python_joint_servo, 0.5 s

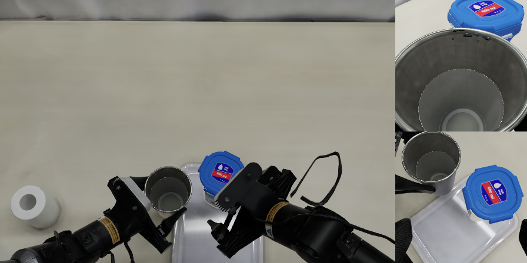R joints 52 63 -52 -5 48 5, 187 -76 253, 38 44 -82, 76 -65 0, 98. L joints -49 79 -16 -1 -32 1, 217 49 148, 58 -65 -49, -74 -67 0, 76. Camera 16 -19 994, 37 1 -93, 3 -100 0
right.servo_j([0.899, 1.103, -0.903, -0.088, 0.837, 0.083])
right.gripper.move(0.098)
left.servo_j([-0.863, 1.387, -0.277, -0.024, -0.554, 0.013])
left.gripper.move(0.076)

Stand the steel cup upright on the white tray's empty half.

right.gripper.move(0.099)
left.servo_j([-1.149, 1.424, -0.243, -0.214, -0.653, 0.114])
left.gripper.move(0.055)
